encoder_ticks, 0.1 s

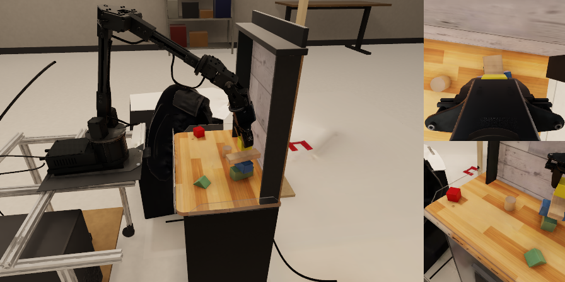R joints -17 15 17 9 46 -29, 353 -89 117, 28 2 -96, 10 -100 1, 29. Camera 165 -673 466, 15 85 -50, 99 -17 0
1851,2219,2236,2154,2567,1720,29

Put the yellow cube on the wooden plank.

1848,2223,2246,2159,2560,1718,18
